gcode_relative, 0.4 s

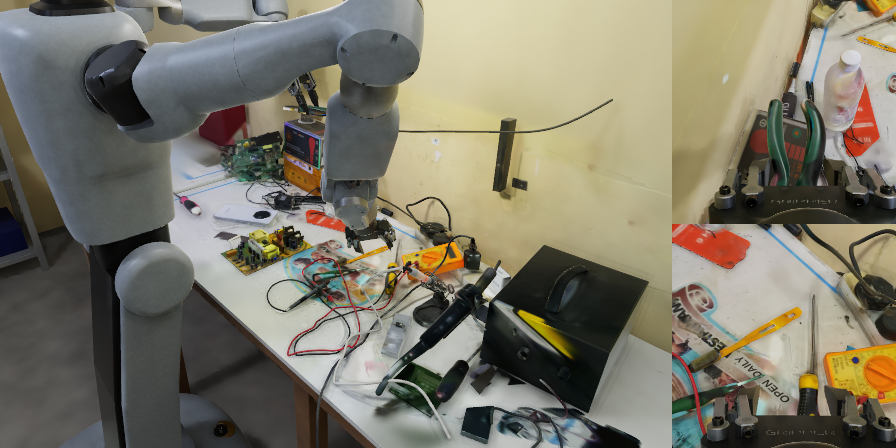R 447 -235 83, 53 27 -80, 70 -67 24, 59. L 621 237 262, 15 -46 -88, -95 -32 1, 50. Camera -217 -922 684, 54 68 -49, 78 -62 0

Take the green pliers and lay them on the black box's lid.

T1 G91 G1 X10.5 Y-7.8 Z-6.8 A-0.4 B-0.8 C-3.1 S53.2
T2 G91 G1 X7.7 Y0.4 Z0.0 A0.0 B0.0 C0.0 S8.2
